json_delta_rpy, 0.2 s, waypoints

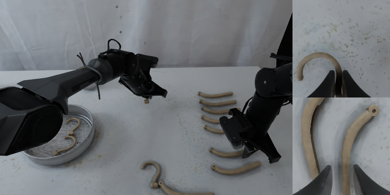R 318 -281 32, -1 0 -100, 97 24 -1, 28. L 535 -32 54, 45 -31 -84, -51 -86 4, 8. Camera 2 -16 485, 77 -1 -64, -2 -100 -1

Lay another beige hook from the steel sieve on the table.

{"right": {"position": {"x": 0.6, "y": 2.0, "z": -18.3}, "rotation": {"roll": 0.0, "pitch": -0.1, "yaw": -0.3}, "grip": 0.29}, "left": {"position": {"x": -2.8, "y": -1.8, "z": -23.3}, "rotation": {"roll": -0.5, "pitch": 1.5, "yaw": 0.4}, "grip": 0.00}}
